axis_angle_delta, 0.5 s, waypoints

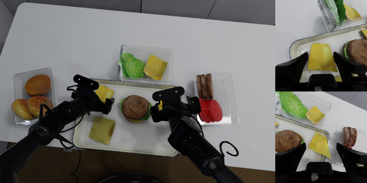R 358 -92 88, 59 2 -81, 29 -94 18, 99. L 372 161 26, 52 -28 -81, -31 -94 12, 82. Camera 156 11 759, 33 3 -95, 11 -99 1

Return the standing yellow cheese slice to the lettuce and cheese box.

right position: 0.1 0.1 -4.0; rotation: -0.88 0.47 0.08 0.2; gripper: 10.0
left position: -0.1 -0.1 0.0; rotation: 0.40 -0.29 -0.87 0.7; gripper: 6.9
